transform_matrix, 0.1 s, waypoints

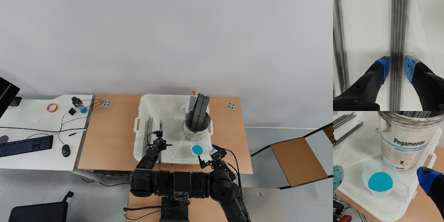R 222 -160 193, 80 45 -40, 52 -85 7, 93. L 299 120 11, 31 1 -95, 2 -100 0, 17. Camera -81 45 1240, 47 3 -88, 4 -100 -1
right matrix: 0.310 0.520 0.796 0.222 0.267 -0.851 0.452 -0.160 0.913 0.072 -0.402 0.193; gripper: 0.093
left matrix: 0.949 0.021 0.315 0.299 0.020 -1.000 0.006 0.120 0.315 0.001 -0.949 0.011; gripper: 0.017

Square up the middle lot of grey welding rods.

left matrix: 0.951 0.013 0.310 0.296 0.009 -1.000 0.014 0.122 0.310 -0.011 -0.951 0.011; gripper: 0.027
